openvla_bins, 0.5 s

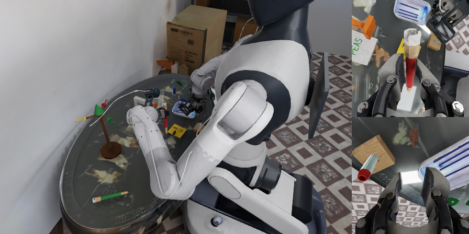R 107 -19 1299, -11 71 69, -60 -60 52, 32. L -56 -20 1099, 33 -9 94, 94 -8 -33, 15. Camera 958, 0 -72 -69

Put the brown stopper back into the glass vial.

106 138 120 145 147 91 64 128 128 128 128 128 128 0
